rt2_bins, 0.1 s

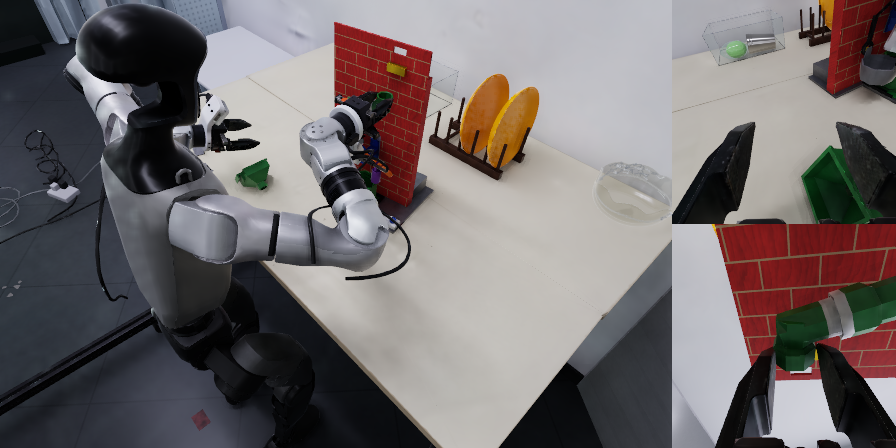R 392 -46 280, 98 19 2, -19 98 8, 27. L 262 231 121, 95 -19 -26, -23 -96 -15, 59. Camera -118 -534 683, 44 54 -72, 77 -64 0

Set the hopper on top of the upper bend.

0 128 128 128 128 128 128 255 128 128 128 128 128 128 75
